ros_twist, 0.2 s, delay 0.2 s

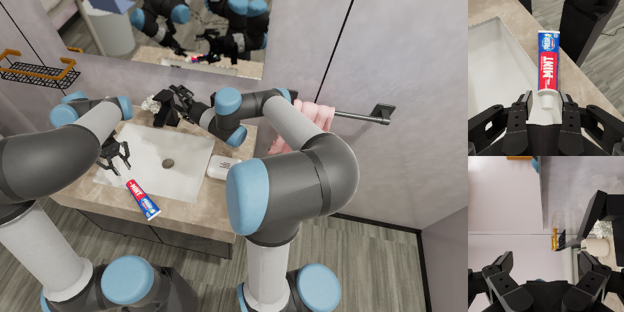R 578 209 278, 58 82 0, 0 0 -100, 85. L 389 407 86, -47 -42 -78, -71 70 4, 34. Camera -104 -26 945, 55 1 -83, 4 -100 1

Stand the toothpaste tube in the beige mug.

right_twist: {linear: {x: 0.000, y: 0.000, z: 0.000}, angular: {x: 0.00, y: 0.00, z: 0.00}}
right_gripper: {position: 0.085}
left_twist: {linear: {x: 0.000, y: 0.000, z: 0.000}, angular: {x: 0.00, y: 0.00, z: 0.02}}
left_gripper: {position: 0.034}
